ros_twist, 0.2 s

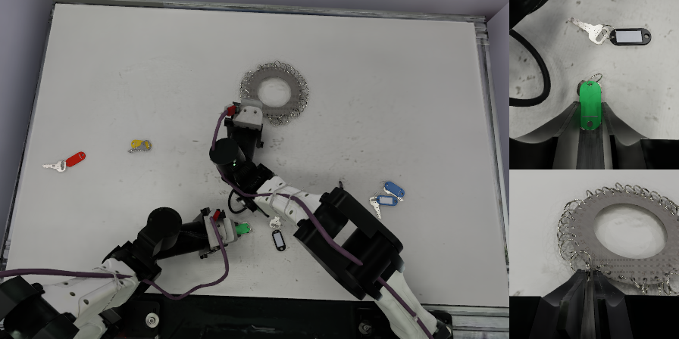R 470 33 23, 97 -14 -18, -14 -99 0, 7. L 191 58 22, 24 -87 -42, -95 -29 6, 21. Camera 158 17 767, 22 0 -97, 4 -100 1

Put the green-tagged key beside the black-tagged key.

right_twist: {linear: {x: -0.004, y: -0.002, z: -0.002}, angular: {x: 0.00, y: 0.00, z: 0.00}}
right_gripper: {position: 0.020}
left_twist: {linear: {x: 0.014, y: -0.007, z: -0.014}, angular: {x: -0.07, y: -0.08, z: -0.01}}
left_gripper: {position: 0.000}
